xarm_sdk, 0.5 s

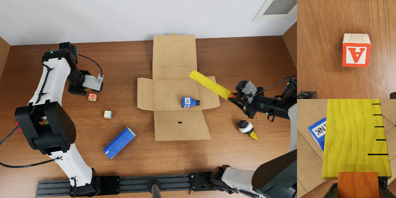R 300 -313 192, 52 59 -62, 76 -65 1, 20. L 405 300 97, 1 0 -100, -99 14 -1, 53. Camera 68 20 797, 37 -1 -93, -4 -100 -1
right.set_servo_cartesian([300.3, -312.5, 191.7, 179.0, -52.0, 50.0])
right.set_gripper_position(167)
left.set_servo_cartesian([405.0, 299.5, 97.4, -179.4, 0.0, -98.2])
left.set_gripper_position(447)

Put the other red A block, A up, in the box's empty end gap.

right.set_servo_cartesian([300.5, -312.4, 191.6, 179.0, -52.0, 50.0])
right.set_gripper_position(132)
left.set_servo_cartesian([399.8, 294.6, 48.3, -180.7, -0.1, -99.3])
left.set_gripper_position(452)
